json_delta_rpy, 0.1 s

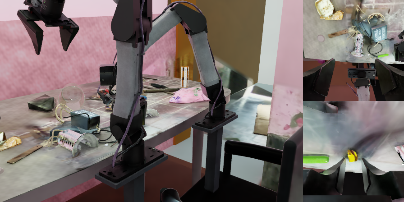R 177 13 16, -1 -1 -100, 26 -97 0, 35. L 274 281 309, 49 2 -87, 1 -100 -2, 87. Camera -558 813 443, 62 -73 -30, -76 -65 0

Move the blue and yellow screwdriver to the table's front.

{"right": {"position": {"x": 3.5, "y": -1.7, "z": 17.3}, "rotation": {"roll": -0.1, "pitch": 0.1, "yaw": 0.4}, "grip": 0.41}}
